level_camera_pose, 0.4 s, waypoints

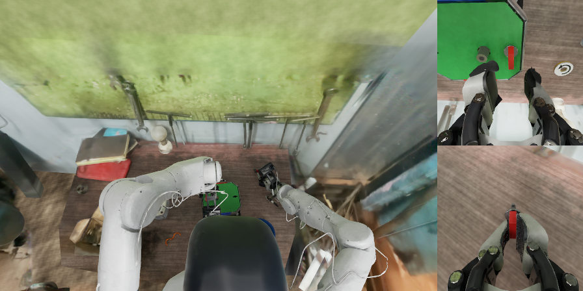R 231 1178 498, -50 47 73, 82 0 57, 8. L -27 1050 345, 0 100 0, -99 0 -11, 31. Camera 1211, 2 87 49, 100 -2 0
R558795374450547573582500557008 L493763336500600500401500489031

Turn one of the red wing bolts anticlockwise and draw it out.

R558797375450547573582500557000 L493763336500600500401500489030
